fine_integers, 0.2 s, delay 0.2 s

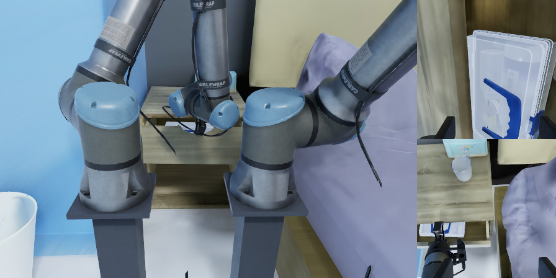R 369 -235 417, 48 -1 -88, -3 -100 -1, 88. L 496 -30 -20, 68 17 -71, -72 1 -69, 87. Camera -564 15 376, 91 -8 -40, -7 -100 4
36921,-23469,41652,30391,-533,7813,8758,49619,-2953,-2014,-17710,16652,-5406,8749

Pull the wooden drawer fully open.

36922,-23470,41654,30391,-534,7814,8760,46772,-3015,-2293,-18215,17254,-4619,8760
